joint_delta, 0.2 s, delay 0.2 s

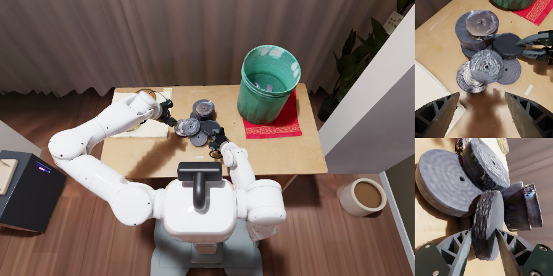R joints -98 -82 75 -106 -68 1 36, 473 -44 59, 78 40 -48, 55 -9 83, 28. L joints -23 -33 33 -103 -89 46 -12, 471 154 201, 30 -36 -88, -77 -64 0, 58. Camera -191 -34 1238, 47 1 -88, 0 -100 -2

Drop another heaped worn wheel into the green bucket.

R472523520412520507553472 L500500500500500500500501
